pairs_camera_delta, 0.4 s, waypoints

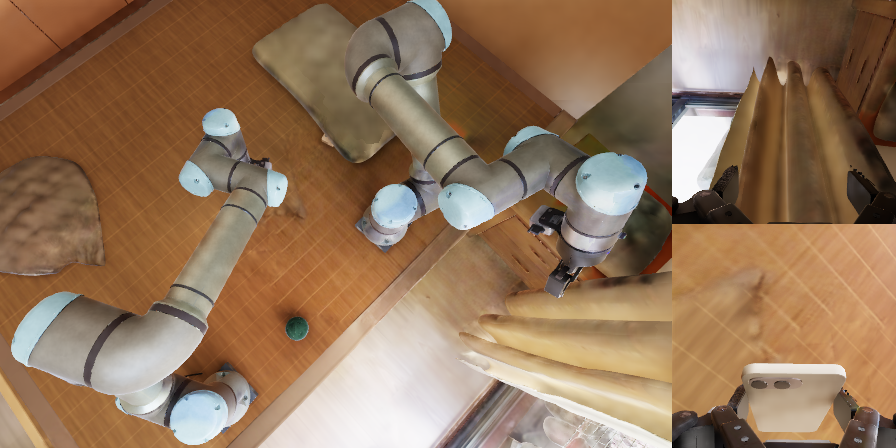R -254 -71 1053, 3 51 86, -10 86 -50, 72. L 471 105 706, 34 54 77, 70 -69 17, 87. Camera 1141, 0 -25 -97

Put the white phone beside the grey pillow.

R: position x=-1 y=-12 z=-11 rotation rx=+2.9 ry=+5.0 rz=+4.4 grip=-41
